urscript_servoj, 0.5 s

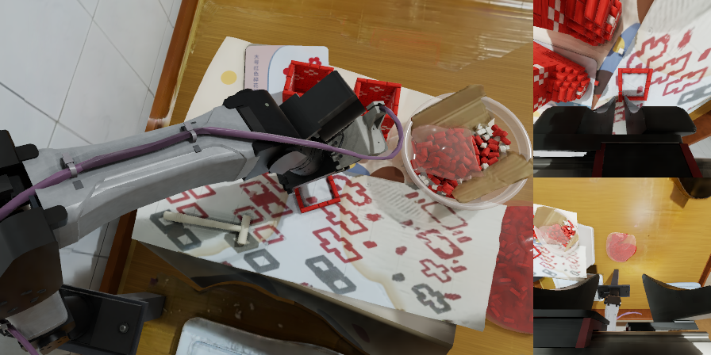R joints -12 85 110 -87 -4 -10, 272 -451 320, 47 -3 -88, -1 -100 2, 87. L joints -47 121 88 -39 4 15, 295 78 32, 16 -28 -95, -89 -46 -1, 17. Camera 132 49 639, 23 14 -96, 19 -98 -9
servoj([-0.2107, 1.4798, 1.9220, -1.5200, -0.0753, -0.1830]) # right
rq_move(0) # right
servoj([-0.8216, 2.1047, 1.5293, -0.6767, 0.0777, 0.2658]) # left
rq_move(206) # left

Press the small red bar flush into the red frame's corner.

servoj([-0.8215, 2.0969, 1.5326, -0.6808, 0.0814, 0.2647]) # left
rq_move(209) # left
